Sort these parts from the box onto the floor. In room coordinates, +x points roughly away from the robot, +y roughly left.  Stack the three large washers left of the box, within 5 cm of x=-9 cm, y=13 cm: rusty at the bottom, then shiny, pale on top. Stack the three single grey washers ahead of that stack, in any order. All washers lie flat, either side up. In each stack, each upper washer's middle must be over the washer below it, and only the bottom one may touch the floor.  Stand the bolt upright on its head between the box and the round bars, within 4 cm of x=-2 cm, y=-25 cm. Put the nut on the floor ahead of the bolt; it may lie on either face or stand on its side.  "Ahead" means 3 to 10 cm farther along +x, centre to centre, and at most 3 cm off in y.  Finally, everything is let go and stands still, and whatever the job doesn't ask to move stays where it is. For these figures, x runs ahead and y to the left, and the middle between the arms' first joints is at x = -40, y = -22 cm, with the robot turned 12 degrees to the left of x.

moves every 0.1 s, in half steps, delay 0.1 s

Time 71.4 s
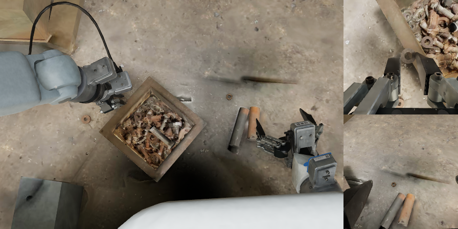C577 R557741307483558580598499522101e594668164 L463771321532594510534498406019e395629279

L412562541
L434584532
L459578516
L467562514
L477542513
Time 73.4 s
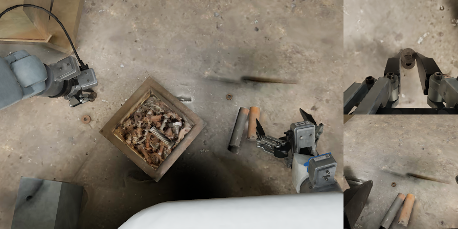C577 R557741307483558580598499522101e594668164 L441794329532594511535499406019e398645277

L494512496
L498510498
L500506498
L500504498
L502502498500500500514
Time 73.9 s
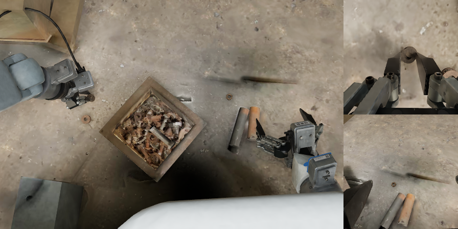C577 R557741307483558580598499522101e594668164 L439796328531594511535499406019e398646277

L502500498500500498510
L502500498500500498506
hold
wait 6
L498480498500502500500
L498460498502504500500
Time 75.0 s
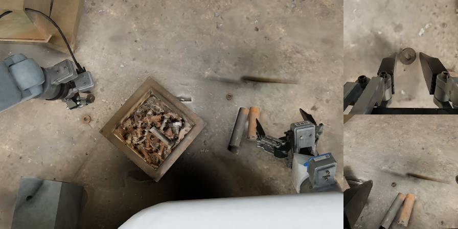C577 R557741307483558580598499522101e594668164 L440796328532594511535499406029e398645277

L510434497502522492500
L525418491503538486500
L533410488505544484500
L543410480503546482500e477458487
L564434465501546482500e492482496
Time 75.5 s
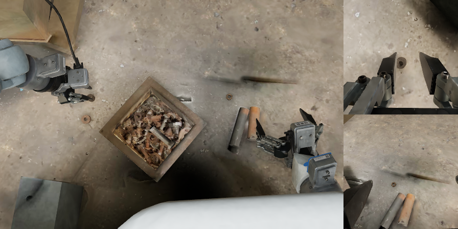C577 R557741307483558580598499522101e594668164 L444778325543590502508499400029e393635276

L582456464501544482500
L595480453497548482500
L597492453497548482500
L589500453495548484500
L587502451493548484500e552544533
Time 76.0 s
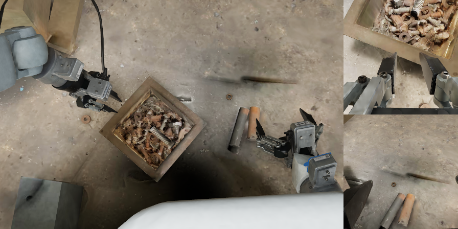C577 R557741307483558580598499522101e594668164 L466770313554581479465500406029e398636280

L589504457493546486500e558552531
L589504457491544485500
L570518470494526492500
L547536483
L517540489e513540489
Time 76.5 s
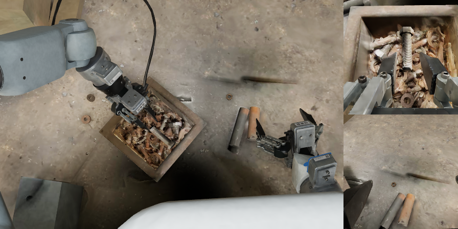C577 R557741307483558580598499522101e594668164 L486772302552573457436500423029e412646288

L506536494e511540487
L504520504
L502506502
L504498502
L504498500
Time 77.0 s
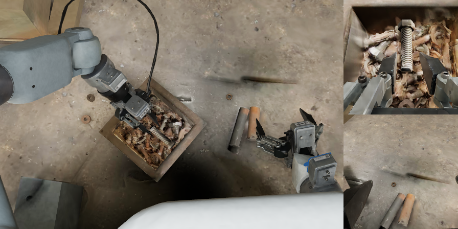C577 R557741307483558580598499522101e594668164 L487778301552574456436499423029e414653286

hold
L504498500
L504498500
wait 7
L502514498
L504526496500504500500
L502532496
L496530498
L492522500e501524486
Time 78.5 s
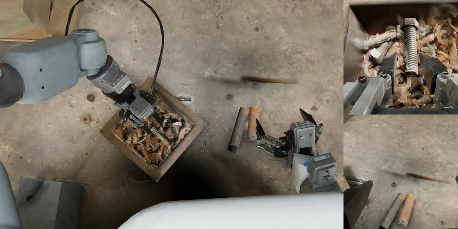C577 R557741307483558580598499522101e594668164 L489782301551574456434500424029e417655287

L494514498e497522486
L500506500500496498477
L492504500500498500477
L492504500500498500486
L494504500500498500490
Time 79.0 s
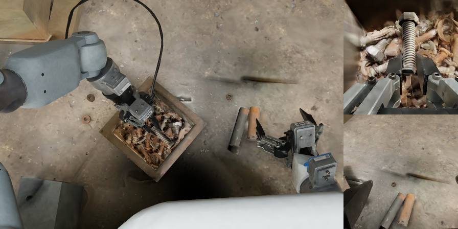C577 R557741307483558580598499522101e594668164 L489784301551573456435500424017e417658285

L494504500500498500490
L494504500500500502490
L494504500
L494504500
L494504500
L494504500
L494502500
L494502500
L496502500
L496502500
L496486500
L498470500
L504458500
L510456501502500498490
L512452501516504497490e449468483
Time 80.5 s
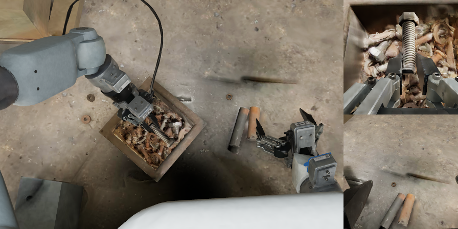C577 R557741307483558580598499522101e594668164 L488779301550575456435499424017e413654285

L512448503528506498490e433458472
L524440497530508494490
L532440496532510494490
L536448498534510498490
L540454498534512500490
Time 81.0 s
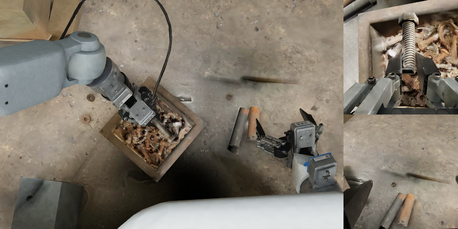C577 R557741307483558580598499522101e594668164 L490768304548585476431519430017e401644280

L546458497532514502490
L544464498532512502490
L548472501534512504490
L548482499534512506490
L556484497532514506490e519514515
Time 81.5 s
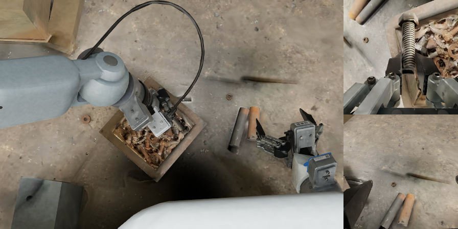C577 R557741307483558580598499522101e594668164 L499761308541591501423535447017e399640280

L556486497530514508490e527518520
L556488499530514510490
L556490499531514512490
L550496497529514514490
L550496499529514514490
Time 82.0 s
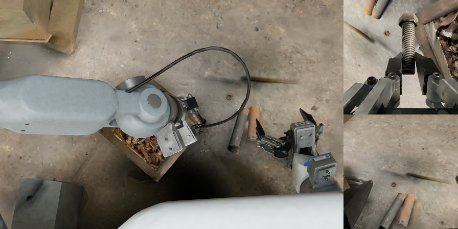C577 R557741307483558580598499522101e594668164 L512758312533591525414540468017e409643287

L548496503529512516490
L548496503529512518490
L548500505529514520490e583536523
L544506508527512522490e581546513
L542514506525508521490
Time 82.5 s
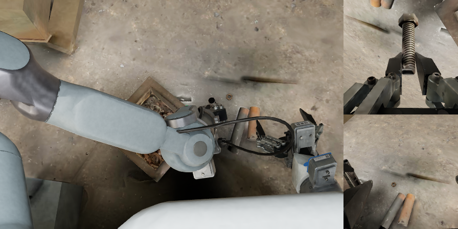C577 R557741307483558580598499522101e594668164 L523756315522585548405530489017e430648296

L548514507527510522490
L532528506527508524490e592546495
L524538507525508525490e577562478
L512552501521506525490
L516548503523506525490
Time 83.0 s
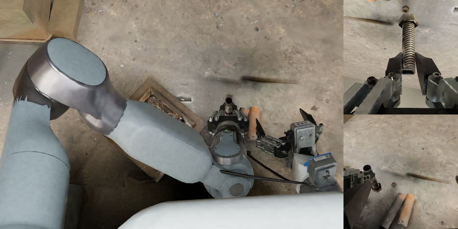C577 R557741307483558580598499522101e594668164 L533761318510574567401512502017e452659295

L502558498513502519490e502604424
L500562492504498508490e497576438
L492554500
L492546500
L498534502e486538459
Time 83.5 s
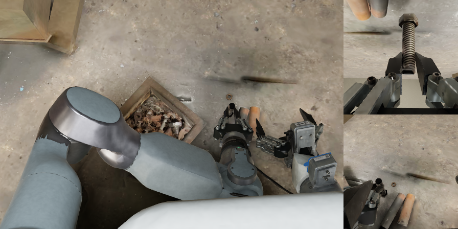C577 R557741307483558580598499522101e594668164 L535773318504568573400501505017e455678282

L500520498e478540457
L492522494
L496520500
L498518500e488528465
L500512498e482532459
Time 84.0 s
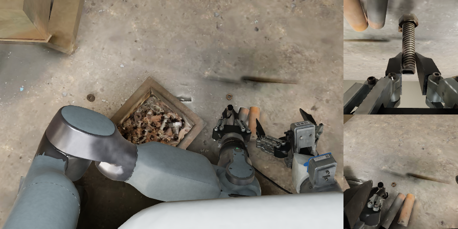C577 R557741307483558580598499522101e594668164 L535778318504567574400500506017e453684275

L492518494
L494518498
L496518500e494520470
L498514500e492524466
L494512496
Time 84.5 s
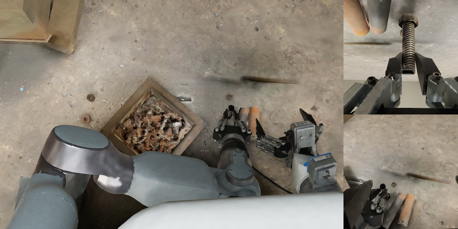C577 R557741307483558580598499522101e594668164 L536781318505567574400500506017e452689268

L496506498
hold
hold
L498506500
L498508500
L498508500
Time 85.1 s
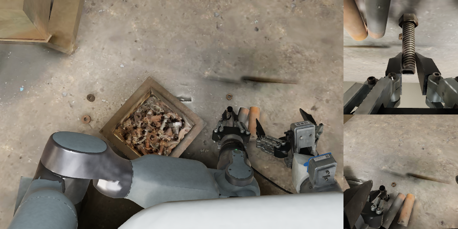C577 R557741307483558580598499522101e594668164 L535783318504568573400500505017e451690266

L500508498e495516474
L502508498e494518468
L494512494
L494510500
L496508500
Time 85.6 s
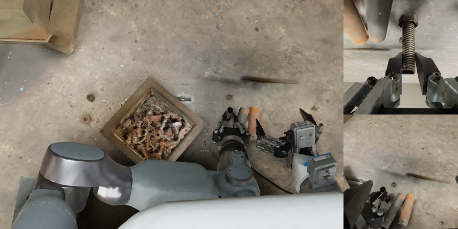C577 R557741307483558580598499522101e594668164 L535784318504568573400500505017e451693262

L500500500
L500500500
hold
hold
L500500500500500500514
L500500500500500500514
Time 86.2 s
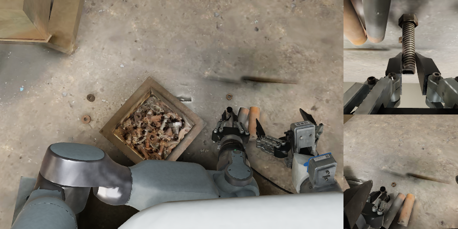C577 R557741307483558580598499522101e594668164 L535784318504568574400500505017e451693262

L500500500500500500511
hold
hold
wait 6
L500484500
L500466500
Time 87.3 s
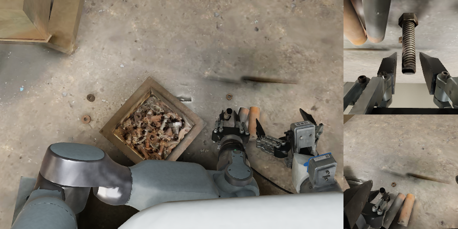C577 R557741307483558580598499522101e594668164 L535784318504568574400500505029e450693262

L500444500
L498430500e470500494
L482424503e453500487
L460428502498498500500
L452446503
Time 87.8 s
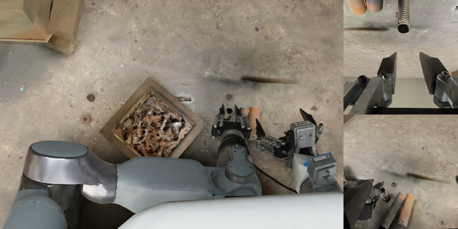C577 R557741307483558580598499522101e594668164 L532769319503568574400499505029e443691262

L462458508e447494485
L464476504e455502475
L472486498
L488492497
L496496500
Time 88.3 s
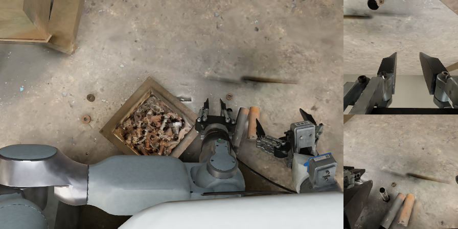C577 R557741307483558580598499522101e594668164 L523761320503568574400499505029e433690260

hold
hold
hold
hold
hold
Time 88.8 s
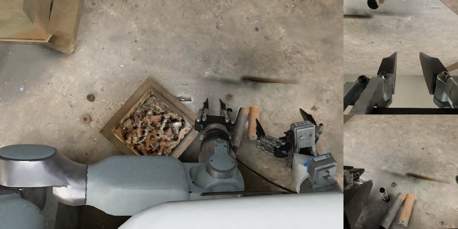C577 R557741307483558580598499522101e594668164 L523761320503568574400499505029e432690260

hold
hold
hold
hold
hold
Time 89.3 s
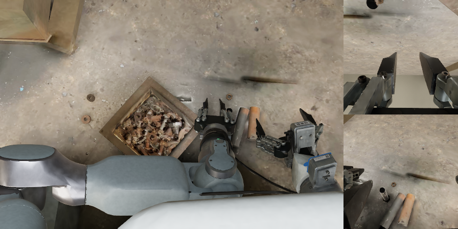C577 R557741307483558580598499522101e594668164 L523761320503568574400499505029e432689260

hold
hold
hold
hold
hold
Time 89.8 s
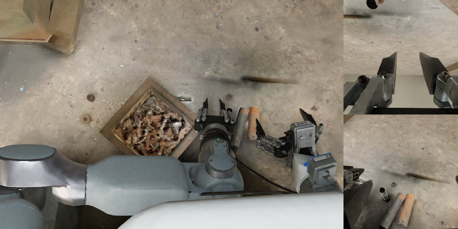C577 R557741307483558580598499522101e594668164 L523761320503568574400499505029e432689260

done
